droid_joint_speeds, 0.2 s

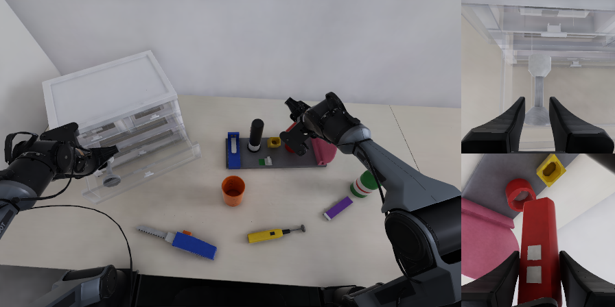R joints 13 102 -80 -27 43 -102, 452 -199 189, 59 -11 -80, 57 76 32, 43. L joints 8 70 -46 9 44 -26, 276 376 176, 41 20 -89, 53 -85 5, 27. Camera 3 -2 709, 53 3 -85, 7 -100 1

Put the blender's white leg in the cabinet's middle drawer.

[0.04, 0.11, 0.13, -0.53, -0.22, -0.14, 1.00, 0.00, 0.00, -0.01, 0.00, 0.00, 0.00, 0.72]
